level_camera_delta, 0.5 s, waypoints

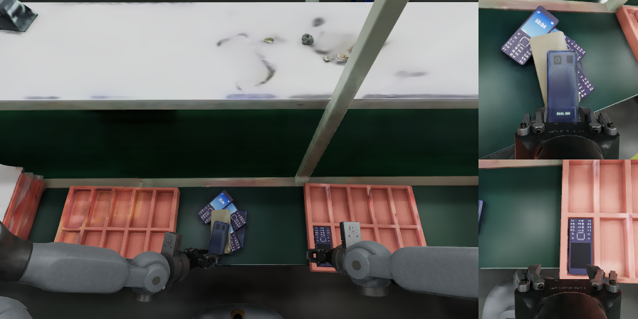R 252 907 152, -6 97 23, 100 6 -1, 75. L -77 972 165, 46 84 30, 88 -37 -30, 54. Camera 1024, 0 88 47, 100 -1 0

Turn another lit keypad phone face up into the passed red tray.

R430441539526477552501 L513401531514514467459
